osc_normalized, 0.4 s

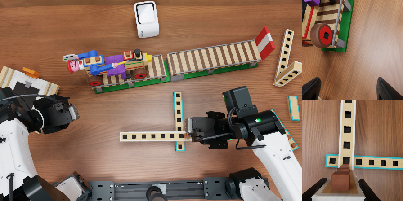R 164 -115 150, 8 56 -83, 100 -1 9, 31. L 253 276 152, 48 -51 -72, -88 -28 -39, 57. Camera 22 33 910, 31 -2 -95, -3 -100 1

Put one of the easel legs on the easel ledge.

[0.003, -0.001, -0.036, 0.001, -0.004, -0.002, 1.00, 0.000, 0.000, 0.000, 0.000, 0.000, 0.000, -0.12]
